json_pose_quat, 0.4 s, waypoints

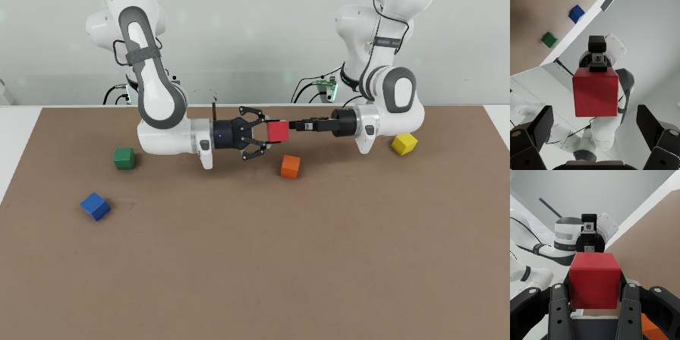R 457 46 215, -6 100 0, 70 4 -71, 51. L 444 88 220, 8 -100 1, 71 6 70, 88. Camera 1065 -45 893, -58 4 -81, 4 100 2
{"right": {"position": [0.457, 0.046, 0.215], "rotation": [0.661, -0.645, -0.290, -0.250], "gripper": 0.051}, "left": {"position": [0.444, 0.088, 0.220], "rotation": [0.665, 0.639, 0.296, -0.248], "gripper": 0.088}}

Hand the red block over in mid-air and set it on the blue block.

{"right": {"position": [0.459, -0.027, 0.215], "rotation": [0.625, -0.676, -0.313, -0.233], "gripper": 0.011}, "left": {"position": [0.440, 0.139, 0.215], "rotation": [0.658, 0.644, 0.301, -0.247], "gripper": 0.087}}
